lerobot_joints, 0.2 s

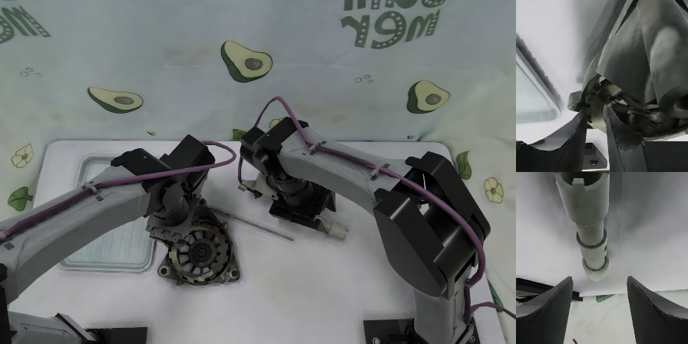R joints 42 121 87 -75 7 -20, 231 -146 44, -16 -31 -94, 89 -46 0, 48. L joints -37 97 61 -55 -1 -21, 192 154 48, -1 2 -100, -28 -96 -2, 16. Camera 52 -5 728, 38 -1 -92, -3 -100 0
{"right_j1.pos": 41.9, "right_j2.pos": 121.4, "right_j3.pos": 86.6, "right_j4.pos": -74.6, "right_j5.pos": 7.0, "right_j6.pos": -19.7, "right_grip.pos": 56, "left_j1.pos": -36.7, "left_j2.pos": 97.3, "left_j3.pos": 61.0, "left_j4.pos": -55.2, "left_j5.pos": -0.8, "left_j6.pos": -20.5, "left_grip.pos": 19}

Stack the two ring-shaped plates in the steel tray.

{"right_j1.pos": 41.9, "right_j2.pos": 121.4, "right_j3.pos": 86.6, "right_j4.pos": -74.6, "right_j5.pos": 7.0, "right_j6.pos": -19.7, "right_grip.pos": 55, "left_j1.pos": -36.5, "left_j2.pos": 95.0, "left_j3.pos": 66.0, "left_j4.pos": -61.2, "left_j5.pos": 0.0, "left_j6.pos": -20.2, "left_grip.pos": 1}
